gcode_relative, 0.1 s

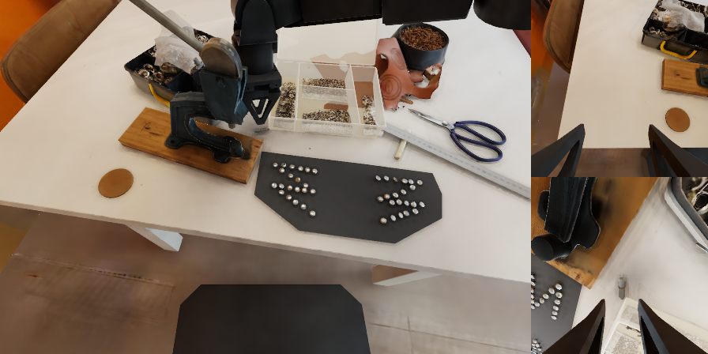R 554 34 45, -21 -3 -98, 96 20 -22, 32. L 410 450 179, 73 -13 -67, -17 -99 1, 64. Base. Camera 218 23 383, 50 0 -87, 0 -100 0

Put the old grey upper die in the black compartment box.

T1 G91 G1 X0.2 Y0.2 Z-0.4 A0.0 B-0.2 C0.0 S33.8
